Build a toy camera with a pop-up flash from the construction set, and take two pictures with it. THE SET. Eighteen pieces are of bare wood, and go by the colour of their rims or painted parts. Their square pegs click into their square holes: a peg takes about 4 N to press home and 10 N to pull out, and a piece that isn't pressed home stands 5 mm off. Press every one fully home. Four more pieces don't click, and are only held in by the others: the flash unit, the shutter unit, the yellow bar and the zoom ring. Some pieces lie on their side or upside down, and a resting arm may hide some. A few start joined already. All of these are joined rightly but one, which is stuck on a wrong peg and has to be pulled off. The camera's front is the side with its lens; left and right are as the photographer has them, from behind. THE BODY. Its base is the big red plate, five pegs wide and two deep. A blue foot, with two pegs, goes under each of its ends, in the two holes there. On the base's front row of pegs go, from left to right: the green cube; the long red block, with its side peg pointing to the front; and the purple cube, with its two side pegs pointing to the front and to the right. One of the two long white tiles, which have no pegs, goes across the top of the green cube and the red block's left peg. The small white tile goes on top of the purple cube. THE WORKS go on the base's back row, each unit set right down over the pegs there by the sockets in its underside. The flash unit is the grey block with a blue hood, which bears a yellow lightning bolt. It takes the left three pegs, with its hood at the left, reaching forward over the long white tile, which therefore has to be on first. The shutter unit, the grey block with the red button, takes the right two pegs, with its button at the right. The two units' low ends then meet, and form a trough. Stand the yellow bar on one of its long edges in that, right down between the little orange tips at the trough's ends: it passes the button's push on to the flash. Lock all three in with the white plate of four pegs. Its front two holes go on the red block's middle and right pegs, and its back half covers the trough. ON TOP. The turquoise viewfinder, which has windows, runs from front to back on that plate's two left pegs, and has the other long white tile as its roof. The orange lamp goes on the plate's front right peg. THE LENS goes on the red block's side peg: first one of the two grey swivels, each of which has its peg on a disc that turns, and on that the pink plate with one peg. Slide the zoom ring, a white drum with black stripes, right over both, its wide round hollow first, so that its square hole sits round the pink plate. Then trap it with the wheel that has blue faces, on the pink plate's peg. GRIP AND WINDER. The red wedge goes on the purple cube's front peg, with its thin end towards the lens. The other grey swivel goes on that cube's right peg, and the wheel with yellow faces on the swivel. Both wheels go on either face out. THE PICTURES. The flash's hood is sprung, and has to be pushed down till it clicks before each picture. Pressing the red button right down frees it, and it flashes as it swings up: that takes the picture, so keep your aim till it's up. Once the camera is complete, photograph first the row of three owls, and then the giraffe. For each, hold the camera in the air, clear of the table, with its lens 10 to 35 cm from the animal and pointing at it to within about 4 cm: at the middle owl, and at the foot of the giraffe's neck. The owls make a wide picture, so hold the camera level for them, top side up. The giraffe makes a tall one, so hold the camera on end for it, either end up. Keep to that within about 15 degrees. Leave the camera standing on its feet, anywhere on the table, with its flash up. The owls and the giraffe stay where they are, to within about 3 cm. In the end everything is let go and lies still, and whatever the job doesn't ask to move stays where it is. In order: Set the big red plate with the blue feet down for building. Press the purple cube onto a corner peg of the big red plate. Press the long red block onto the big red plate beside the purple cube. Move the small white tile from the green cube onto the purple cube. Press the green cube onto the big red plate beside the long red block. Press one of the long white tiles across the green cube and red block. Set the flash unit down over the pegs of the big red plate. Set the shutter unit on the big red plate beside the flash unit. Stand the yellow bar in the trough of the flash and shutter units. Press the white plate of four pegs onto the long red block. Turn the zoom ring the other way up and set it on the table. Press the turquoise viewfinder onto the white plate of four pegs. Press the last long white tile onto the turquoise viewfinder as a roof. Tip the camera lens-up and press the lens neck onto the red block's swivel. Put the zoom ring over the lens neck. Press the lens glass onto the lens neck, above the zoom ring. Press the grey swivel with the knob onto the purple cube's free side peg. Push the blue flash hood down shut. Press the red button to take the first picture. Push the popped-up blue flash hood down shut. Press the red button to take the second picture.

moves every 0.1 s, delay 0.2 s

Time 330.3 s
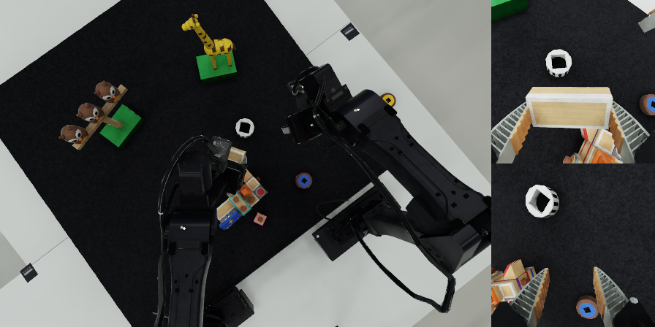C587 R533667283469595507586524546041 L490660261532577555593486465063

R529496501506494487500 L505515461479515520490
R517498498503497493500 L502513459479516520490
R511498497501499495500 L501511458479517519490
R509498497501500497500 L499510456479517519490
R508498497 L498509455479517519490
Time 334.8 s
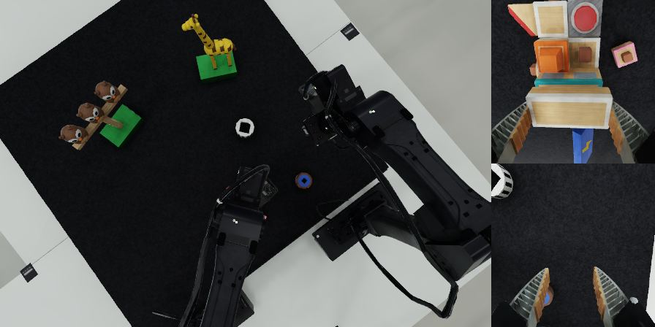C587 R546666285487598514583503555041 L494673230496600502564504424063

L499497500
L499497500
L499496499
L499497499
L499496499
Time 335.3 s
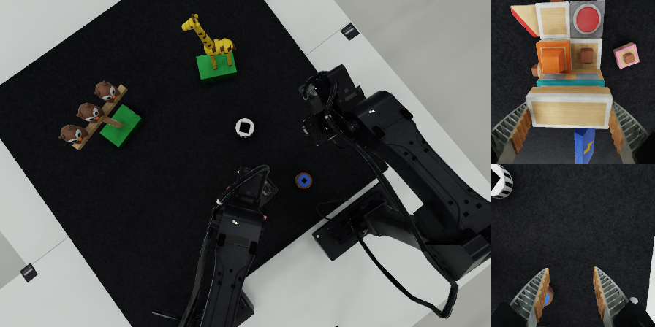C587 R546666285487598514583503555041 L494673231495600503564505424063

L499497499
L499497500
L499497500
L500497500
L500498500
hold
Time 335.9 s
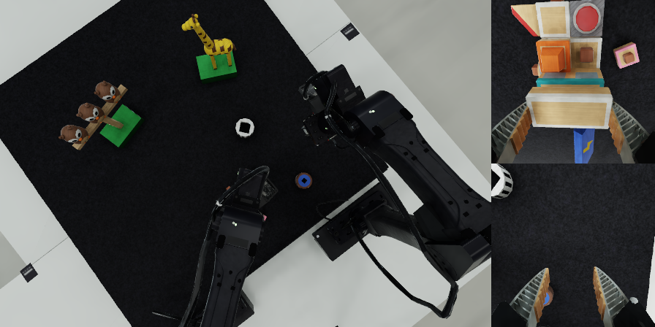C587 R546666285487598514583503555041 L494673230496600504564506424063

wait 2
L500498500
L499498501
L499498501
L500498502
L500498502
L500498502
L500498502
L500498502
hold
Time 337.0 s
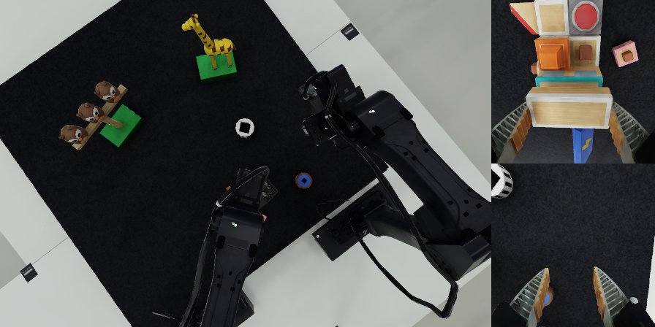C587 R546666285487598514583503555041 L494672230495600503564505424063

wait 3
L499502500
L499504500498500500490
L499506500
L499507500
L499508500
L499508500498500501490
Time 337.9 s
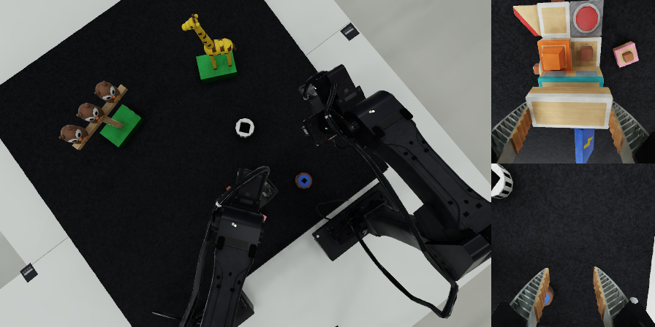C587 R546666285487598514583503555041 L494672230496600504564506423063

L498509500499499501490
L498511500500499500490
L498511499
L499510499
L499506500
L499505500
L499505500
L499506499
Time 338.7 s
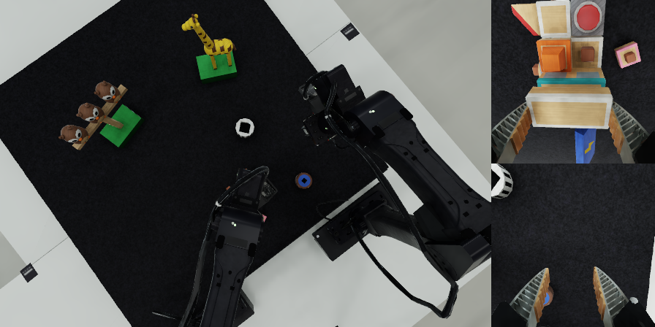C587 R546666285487598514583503555041 L494673230495600504564506423063

L499505499
L499504500
L500501500
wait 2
L499508496497500500490
L499515493495500500490
L499515493495500501490
L498520490492500501490
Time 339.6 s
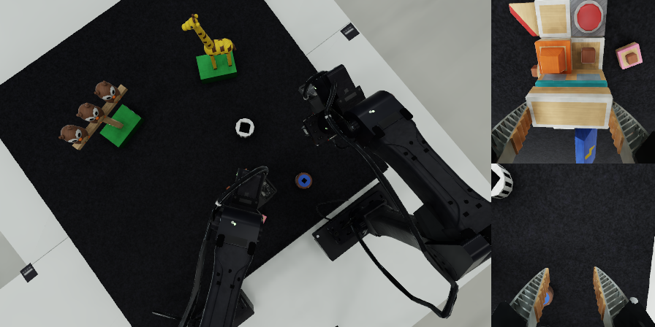C587 R546666285487598514583503555041 L494674230496600504564506424063

L498523488490500502490
L498524487490500502490
L498523487490500502490
L498522487490500502490
L498513492493500501490
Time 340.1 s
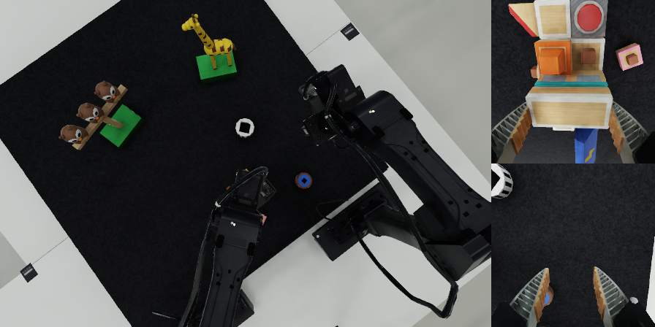C587 R546666285487598514583503555041 L494675230496600505564506424063

L499504497497500501490
L499504497497500501490
L499505496497500501490
L499507496496500501490
L499508496496500501490
L499508496496500501490
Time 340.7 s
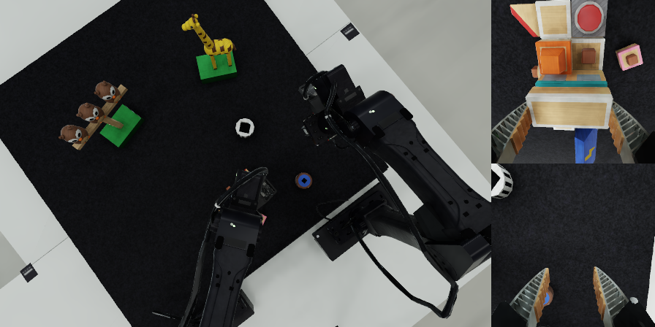C587 R546666285487598514583503555041 L494674230496600505564507424063

L499508496496500501490
L499507496496500501490
L499507497496500501490
L499507497496500501490
L499507497496500501490
L499506497497500501490
L499505497
L499504497
L499504497
L499504497
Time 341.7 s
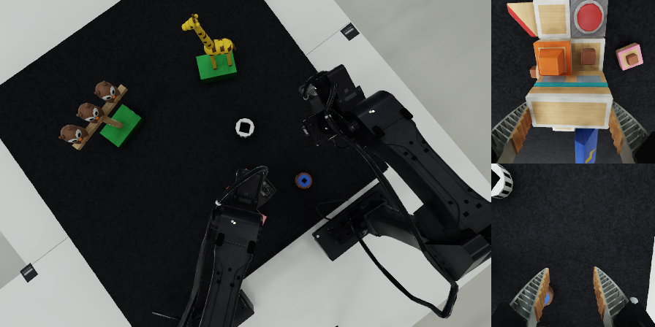C587 R546666285487598514583503555041 L494675230496600504564506424063

L499504497
L499504497
L499503497
L499504496
L499503497
L499504497
L500503497
L500503497
L500502497
L500502497
L500499498
L500497499500500501490
L500498499
L500499499
L500499499500500500521
L500499499500500500521
L501498500501500500517
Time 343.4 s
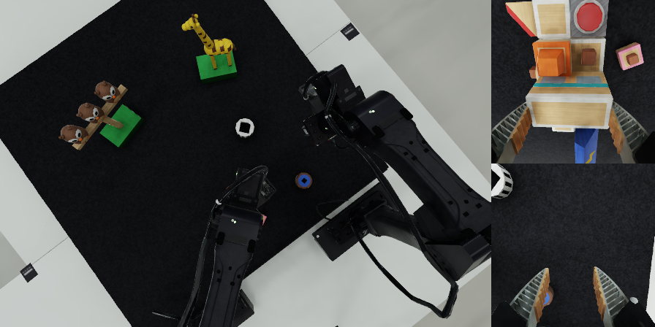C587 R546666285487598514583503555041 L493676230495600503564505424064

L502492504504500499500
L502488507506500499500
L502489507506500499500
L502489507506500499500
L502489507505500499500
R503490489500498500500 L502484506505500499500
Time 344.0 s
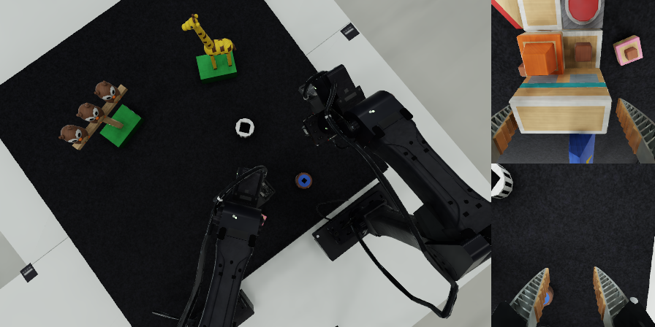C587 R546666285487598514583503555041 L493678229494600499564503423082

R507480479501497499500 L502480505504500499500
R509473473502496499500 L502480502
R500477465504493499511 L495475502501496499500
R489488461504491498511 L488472503500491498500
R483499459503491497506 L482469504500488497500
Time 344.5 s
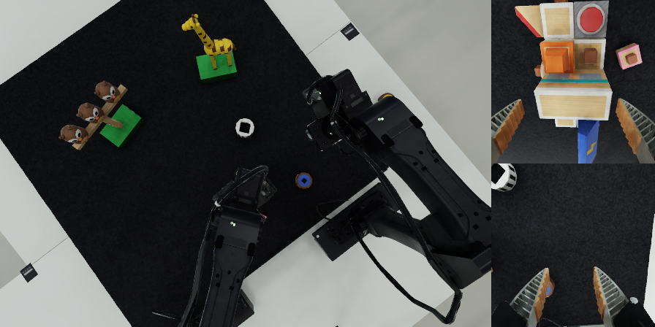C587 R547662280487598515582502557044 L494672231496600505564507424082

R482506461504493498500 L477477504500486496500
R482507465505495499500 L477487501500485495500
R481507468507496501500 L478494501500485494500
R480506471508496503500 L479496503502485493500
R479508471509496504500 L479496505503485492500
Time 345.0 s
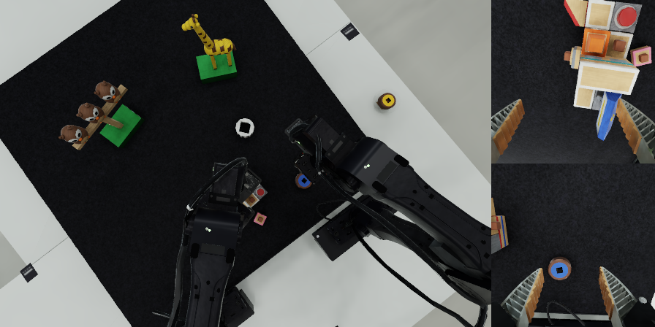C587 R539663263488598515571498570052 L485662235497600509576508435082

R479508471508497505500 L479498507504485492500
R480508471508497507500 L480505508505485493500
R481509471508497508500 L480513508505486493500
R482509470508497509500 L481518507505487493500
R482509469507497510500 L487506494503493492500
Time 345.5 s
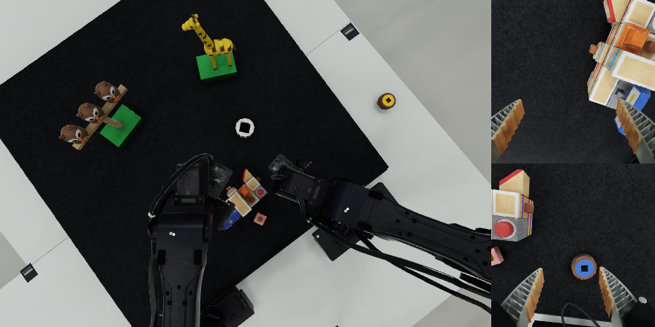C587 R532669247485597520562494578052 L474661236501599513588506452082

R483509469506497511500 L494493482502499491500
R484509469506497512500 L500482472502504491500
R485510469505496513500 L502489469500509489500
R485511468504496514500 L502503469498512486500
R485511469503496514500 L502514471496514485500
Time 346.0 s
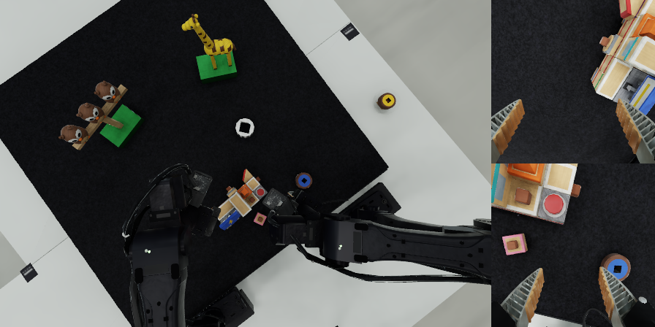C587 R528676232476594523553493585052 L467660231506598518592501460082

R483514470502497515500 L503520476498515483500
R481517471500497516500 L506518480502515482500
R481518473500497515500 L507516484504515483500
R474522484499498513500 L507516487509515481500
R467524493499498513500 L506518489513515479500
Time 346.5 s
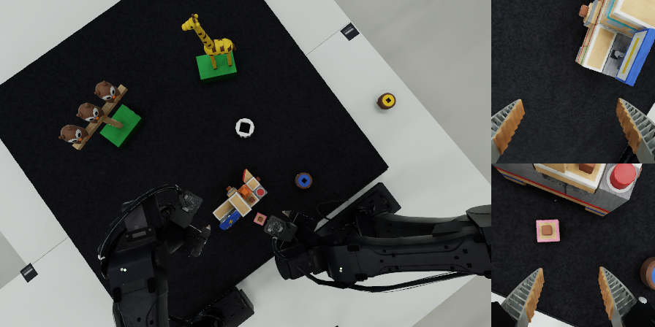C587 R526685218464591521543496590052 L464665220524596513586485451082

R465521503499499512500 L506519489516515478500
R466515508500499511500 L507517492520514479500
R471503504499498510500 L508513495524513480500
R478496500499498508500 L508511497527511481500
R486494497500497506500 L507508499529509483500
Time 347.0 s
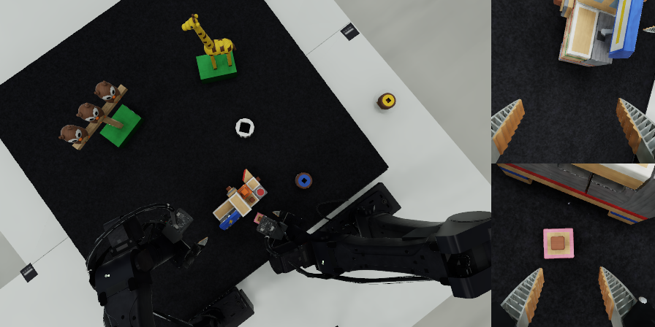C587 R520697218459589521543499590052 L463674213546587519575473440082

R491495498500498504500 L507506500530507484500
R493496498500499504500 L507504501531505486500
R494497499500499503500 L507503502532503488500
R496498499 L507502504533501490500
R498499500 L506501505534499491500
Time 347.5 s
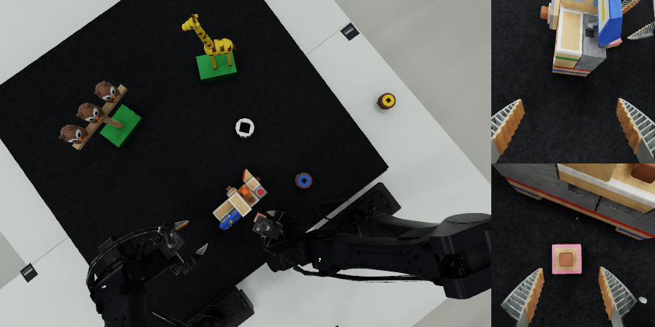C587 R516697217454587519541501591052 L463681209562569538568478430082

L507500507534498492500
L508500509534497493500
L514498514529498493500
L516495517525500493500
L516492519520501492500
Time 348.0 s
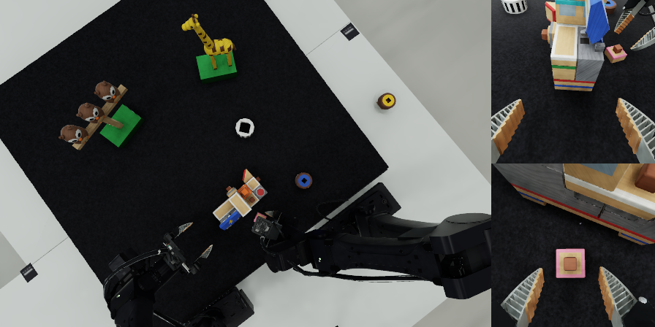C587 R515696217453586519540502591052 L466686207565548559569495428082

L514491516516501492500
L513491512511501492500
L512491509508502492500
L512490508506503493500
L513492506505503492500
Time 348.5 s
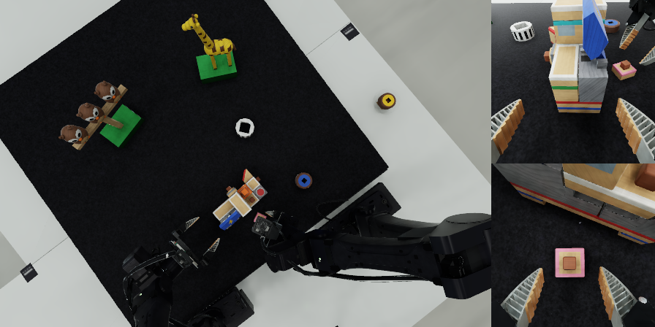C587 R515696217453586519540502591052 L470687212566534567570505428082

L514493503503503492500
L515494502503503492500
L512494501503503493500
L509494500503503494500
L506494499502503495500
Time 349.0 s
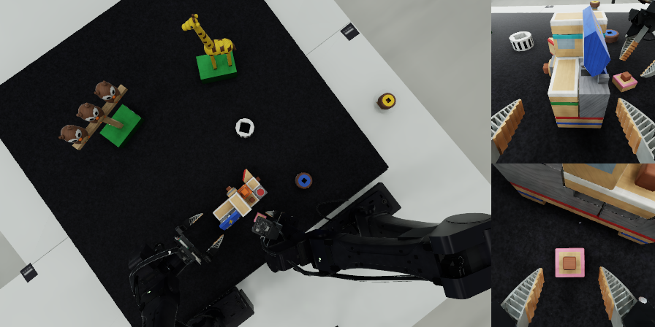C587 R515696217453586519540502591052 L473686215568530567569504428082

L507496498502503496500
L507496498502503496500
L507496498502503496500
L506497497501503496500
L505499497500502497500
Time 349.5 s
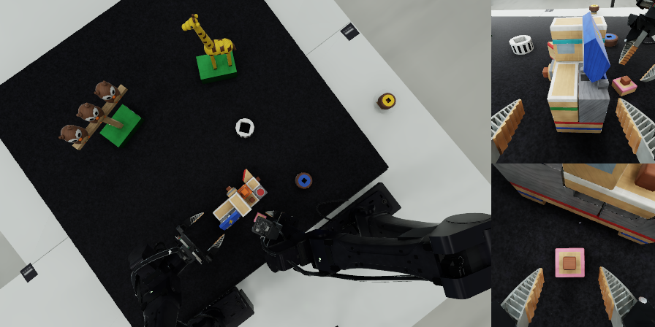C587 R515696217453586519540502591052 L474685215569528567569504427082

L503501498
L502502498
L501503499
L501503499
L500503499
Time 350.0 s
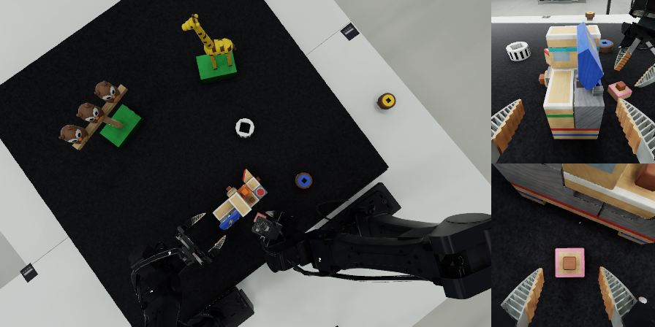C587 R515696217453586519540502591052 L475684215571525566567503426082

hold
hold
hold
hold
hold
